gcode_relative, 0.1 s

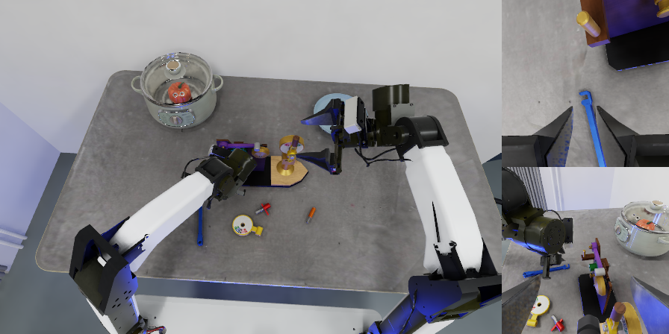R 405 -83 313, 13 90 -42, 99 -15 -2, 87. L 367 145 112, 37 32 -87, -12 -91 -39, 22. Camera 67 23 820, 46 1 -89, 5 -100 1

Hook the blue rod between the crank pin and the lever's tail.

T1 G91 G1 X0.0 Y0.0 Z0.0 A0.0 B0.0 C0.0 S88.2
T2 G91 G1 X-3.7 Y4.4 Z-3.5 A-2.6 B2.1 C2.1 S21.9
